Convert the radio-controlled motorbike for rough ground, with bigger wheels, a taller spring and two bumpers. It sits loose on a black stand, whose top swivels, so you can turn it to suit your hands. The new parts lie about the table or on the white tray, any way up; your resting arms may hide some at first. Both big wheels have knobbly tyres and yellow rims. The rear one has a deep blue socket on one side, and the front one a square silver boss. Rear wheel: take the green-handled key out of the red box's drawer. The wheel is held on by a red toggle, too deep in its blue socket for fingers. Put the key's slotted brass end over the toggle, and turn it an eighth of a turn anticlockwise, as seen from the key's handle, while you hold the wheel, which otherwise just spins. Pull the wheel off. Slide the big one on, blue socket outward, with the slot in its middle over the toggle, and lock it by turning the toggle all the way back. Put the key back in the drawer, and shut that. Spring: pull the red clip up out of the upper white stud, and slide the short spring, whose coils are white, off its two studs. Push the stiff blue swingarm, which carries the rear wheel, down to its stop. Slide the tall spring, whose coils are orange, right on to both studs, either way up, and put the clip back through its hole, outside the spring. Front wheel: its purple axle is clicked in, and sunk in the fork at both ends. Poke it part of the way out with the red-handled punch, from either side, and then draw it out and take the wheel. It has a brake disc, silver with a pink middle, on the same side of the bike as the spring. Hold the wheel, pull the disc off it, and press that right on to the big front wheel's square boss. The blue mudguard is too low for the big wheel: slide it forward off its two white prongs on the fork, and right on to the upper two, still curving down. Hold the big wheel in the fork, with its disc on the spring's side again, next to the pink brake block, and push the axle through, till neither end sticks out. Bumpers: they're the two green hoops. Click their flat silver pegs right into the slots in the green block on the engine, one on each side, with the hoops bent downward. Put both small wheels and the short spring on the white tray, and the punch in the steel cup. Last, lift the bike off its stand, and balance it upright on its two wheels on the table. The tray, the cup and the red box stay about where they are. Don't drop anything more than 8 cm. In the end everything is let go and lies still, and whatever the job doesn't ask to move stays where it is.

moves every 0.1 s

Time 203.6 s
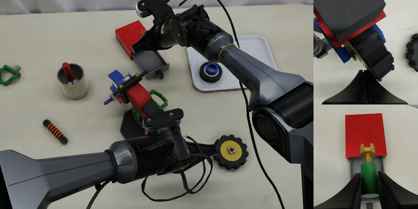C563 R497653380470580552586498552019 L515665302517596524597479514000

L504499503
L501499501
L499500499
hold
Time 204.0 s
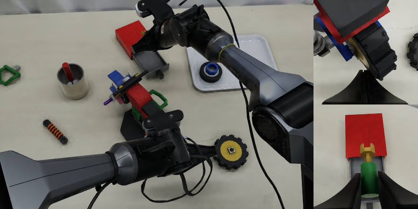C563 R497653380470580552586498552019 L514666301517596524597480514000

L502498501
L503497503
L503497503
L503497503
L503498503
L503498504
L503498504
L503498504
L503498504
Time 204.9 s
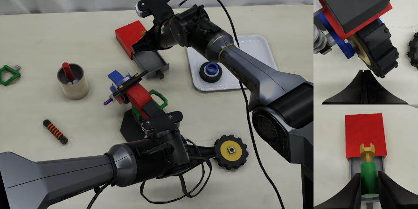C563 R497653380470580552586498552019 L514665301517595524597479514000

L503498504
L502498503
L502499502
hold
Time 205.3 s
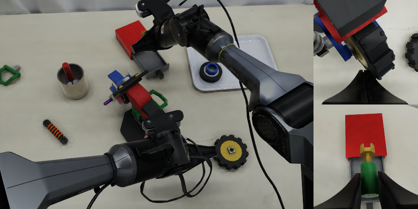C563 R497653380470580552586498552019 L515665302518595526597478513000

hold
hold
R500515501503500502490
R499529502506500504490
R499530502505500504490
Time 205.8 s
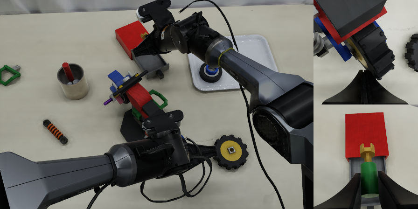C563 R497657380468577555585498552019 L515665302518595526597478513000

R500532500505500504490
R500531500505499504490
R500526499505499503490
R501525499503499502490
